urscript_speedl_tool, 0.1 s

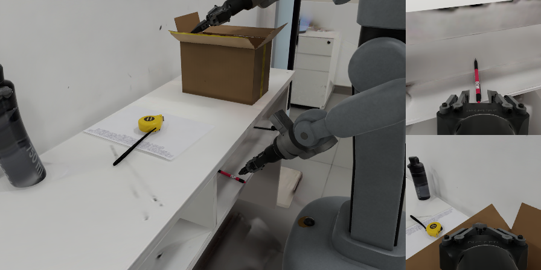R -33 203 1043, -85 47 -24, -27 0 96, 0. L 119 591 875, -51 72 48, 68 -1 73, 35. Camera 642, -1 47 88, 100 2 0

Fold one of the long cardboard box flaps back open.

speedl(in_tool([0.000, 0.000, 0.000, 0.00, 0.00, 0.00]), a=5) # right
rq_move(255) # right
speedl(in_tool([0.000, 0.000, 0.000, 0.00, 0.00, 0.00]), a=5) # left
rq_move(169) # left
